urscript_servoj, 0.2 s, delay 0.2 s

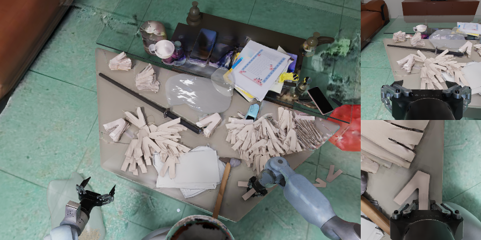R joints -37 32 -22 95 154 -11 72, 315 -286 18, -14 16 -98, -78 -62 1, 23. L joints 111 -77 -72 -135 -17 33 39, 300 342 253, 79 -19 -59, -25 -97 -3, 103. Camera 44 35 1409, 42 1 -91, 3 -100 0
servoj([-0.6511, 0.5661, -0.3801, 1.6551, 2.6964, -0.1864, 1.2522]) # right
rq_move(197) # right
servoj([1.9351, -1.3451, -1.2631, -2.3602, -0.2960, 0.5728, 0.6811]) # left
rq_move(0) # left

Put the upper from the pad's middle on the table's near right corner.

servoj([-0.6710, 0.5775, -0.3584, 1.6465, 2.6862, -0.1925, 1.2569]) # right
rq_move(163) # right
